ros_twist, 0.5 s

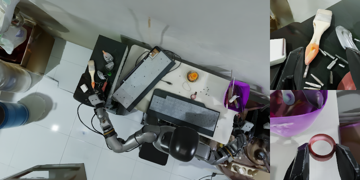R 267 -379 67, 85 6 -52, 1 -99 -10, 28. L 110 520 188, 73 62 -29, 66 -75 9, 45. Camera 75 248 1243, 10 5 -99, 35 -94 -1

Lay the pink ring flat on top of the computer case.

right_twist: {linear: {x: -0.032, y: 0.106, z: 0.047}, angular: {x: 0.34, y: 0.13, z: 0.51}}
right_gripper: {position: 0.000}
left_twist: {linear: {x: 0.058, y: -0.101, z: 0.024}, angular: {x: 0.17, y: -0.30, z: -0.38}}
left_gripper: {position: 0.046}
